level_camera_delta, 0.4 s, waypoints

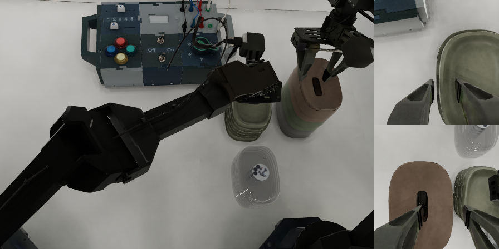R 320 574 372, -7 92 -38, -99 -9 -5, 47. L 174 670 366, 0 95 33, 100 2 -5, 24. Camera 767, 8 92 40, 100 -8 0

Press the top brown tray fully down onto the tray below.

R499493500502500499499 L500500500500500500501
